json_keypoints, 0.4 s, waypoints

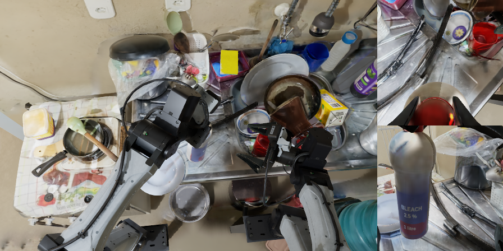R 236 -136 191, 49 87 -11, 87 -49 -2, 97. L 278 -6 265, 44 -48 -76, -72 -70 2, 27. Camera 3 46 884, 40 -2 -92, -9 -100 -1
{"right": {"points": [177.5, -240.3, 204.6, 185.2, -107.5, 192.2, 287.1, -165.4, 189.8]}, "left": {"points": [224.9, 51.4, 356.4, 261.0, -22.1, 265.6, 294.6, 10.5, 264.7]}}

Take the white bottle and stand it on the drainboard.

{"right": {"points": [177.3, -239.6, 204.6, 185.1, -106.8, 192.1, 287.3, -165.2, 189.9]}, "left": {"points": [227.3, 27.8, 379.0, 273.7, -49.5, 299.2, 289.5, -37.3, 299.1]}}
